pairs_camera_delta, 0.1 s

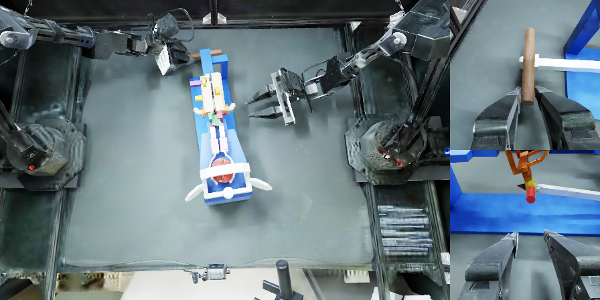R 73 -117 816, -95 26 18, -22 -95 23, 28. L -104 -283 878, 80 -4 60, 29 90 -33, 14. Camera 812, 1 -25 -97

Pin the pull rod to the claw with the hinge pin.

R: position x=+0 y=+0 z=+0 rotation rx=+0.0 ry=-0.1 rz=+0.0 grip=+1 | L: position x=-5 y=-6 z=+1 rotation rx=+0.0 ry=-0.6 rz=-1.1 grip=-14
